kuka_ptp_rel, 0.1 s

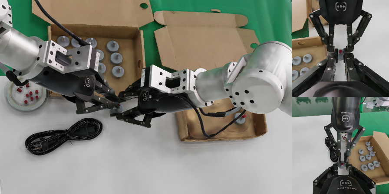R joints 54 24 -156 79 61 -54 52, 356 42 81, 10 49 -87, 98 -19 0, 31. L joints -61 -27 136 -38 -97 81 21, 360 64 122, -14 -70 -71, -98 19 0, 12. Camera 141 210 865, 28 -28 -92, -11 -96 26

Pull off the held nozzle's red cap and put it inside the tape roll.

R: PTP_REL {A1 -0.03, A2 -0.04, A3 0.09, A4 -0.01, A5 -0.03, A6 -0.04, A7 -0.07}
R: GRIP(0.0)
L: PTP_REL {A1 0.00, A2 0.22, A3 0.00, A4 0.31, A5 0.00, A6 -0.06, A7 0.26}
L: GRIP(11.3)
